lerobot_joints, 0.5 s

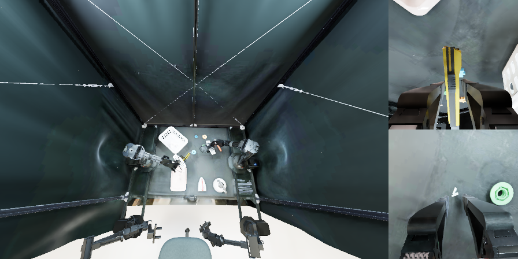R joints -31 5 42 31 32 -78, 119 -147 29, -12 35 -93, 93 38 2, 17. L joints -13 2 33 43 44 92, 18 73 107, 41 -40 -82, 70 71 0, 20. Camera -241 1 1259, 45 -1 -89, 1 -100 2
{"right_j1.pos": -31.5, "right_j2.pos": 4.9, "right_j3.pos": 41.8, "right_j4.pos": 31.1, "right_j5.pos": 32.4, "right_j6.pos": -77.6, "right_grip.pos": 27, "left_j1.pos": -12.5, "left_j2.pos": 1.6, "left_j3.pos": 33.4, "left_j4.pos": 42.8, "left_j5.pos": 43.7, "left_j6.pos": 92.2, "left_grip.pos": 32}

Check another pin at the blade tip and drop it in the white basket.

{"right_j1.pos": -32.0, "right_j2.pos": 5.5, "right_j3.pos": 42.8, "right_j4.pos": 31.4, "right_j5.pos": 32.5, "right_j6.pos": -78.3, "right_grip.pos": 25, "left_j1.pos": -12.5, "left_j2.pos": 1.6, "left_j3.pos": 33.4, "left_j4.pos": 42.8, "left_j5.pos": 43.7, "left_j6.pos": 92.2, "left_grip.pos": 0}
